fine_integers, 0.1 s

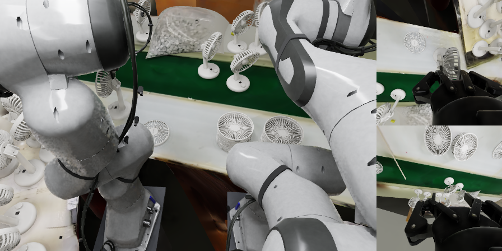R 352 -262 393, 48 1 -88, -1 100 1, 89. L 412 354 240, -2 8 -100, 6 99 8, 44. Camera -271 -42 843, 60 9 -79, 9 -100 -5
35250,-26215,39300,-33,26368,150,8872,41184,35360,24025,-879,-31185,-1314,4382

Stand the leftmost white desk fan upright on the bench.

35248,-26218,39301,-33,26369,150,8877,37558,35061,22431,-875,-31428,-1500,386
